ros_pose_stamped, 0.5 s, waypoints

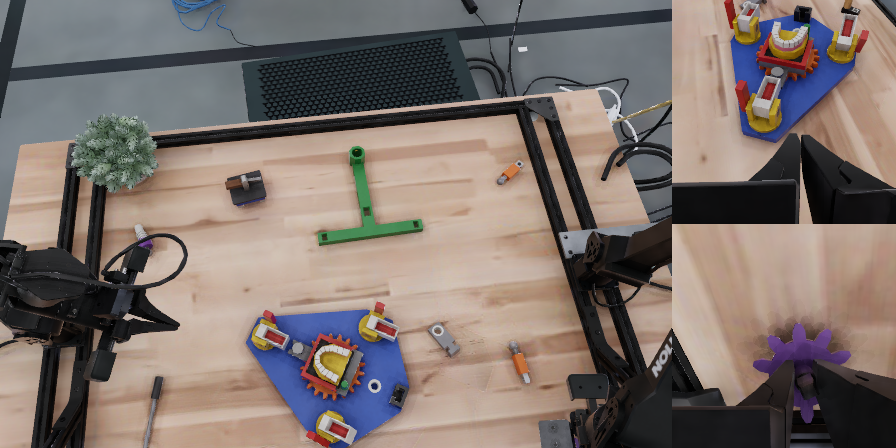R -274 -363 30, -12 -19 -97, 98 -15 -9, 11. L -54 238 165, -20 -77 -60, -97 25 1, 0. Camera -247 8 884, 41 -3 -91, -10 -99 -2
right_pose: {position: {x: -0.2741, y: -0.3630, z: 0.0296}, orientation: {x: 0.751, y: 0.651, z: -0.111, w: 0.033}}
right_gripper: {position: 0.0106}
left_pose: {position: {x: -0.0544, y: 0.2382, z: 0.1654}, orientation: {x: 0.551, y: -0.706, z: 0.269, w: 0.354}}
left_gripper: {position: 0.0000}

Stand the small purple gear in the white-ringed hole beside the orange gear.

right_pose: {position: {x: -0.2749, y: -0.3514, z: 0.0658}, orientation: {x: 0.758, y: 0.643, z: -0.104, w: 0.027}}
right_gripper: {position: 0.0006}
left_pose: {position: {x: -0.0542, y: 0.2382, z: 0.1654}, orientation: {x: 0.552, y: -0.706, z: 0.269, w: 0.353}}
